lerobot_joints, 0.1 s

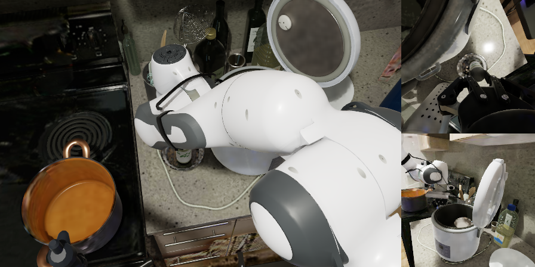R joints 26 16 -4 -121 -1 135 -32, 527 201 110, -3 -4 -100, -79 61 0, 40. Camera 33 248 973, 51 -10 -86, -19 -98 0
{"j1.pos": 25.5, "j2.pos": 15.7, "j3.pos": -4.3, "j4.pos": -121.3, "j5.pos": -0.8, "j6.pos": 135.3, "j7.pos": -31.7, "grip.pos": 45}

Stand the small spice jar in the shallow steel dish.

{"j1.pos": 25.7, "j2.pos": 17.2, "j3.pos": -4.4, "j4.pos": -120.3, "j5.pos": -0.7, "j6.pos": 136.7, "j7.pos": -30.2, "grip.pos": 0}
